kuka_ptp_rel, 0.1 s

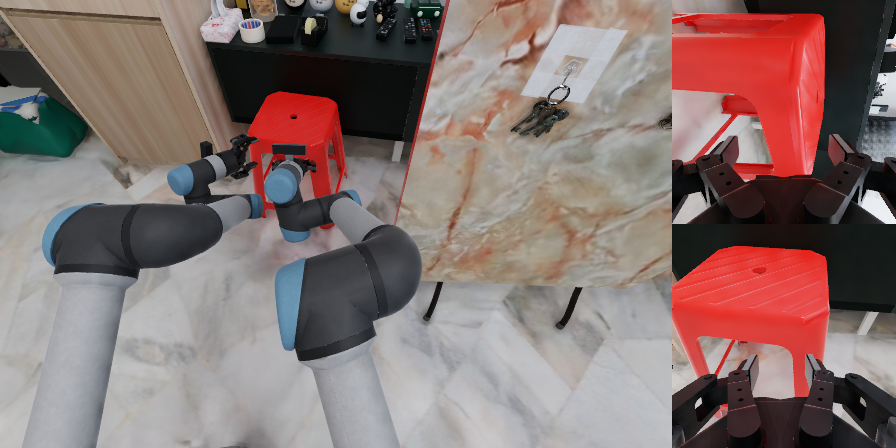R joints -156 -20 58 -182 -108 12, 853 195 20, 84 4 -55, 5 -100 0, 45. L joints -173 -15 61 -201 -124 -76, 904 353 1, 81 -47 -34, 29 -17 94, 85. Camera 145 2 750, 55 5 -83, 10 -100 0

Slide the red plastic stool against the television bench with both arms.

END
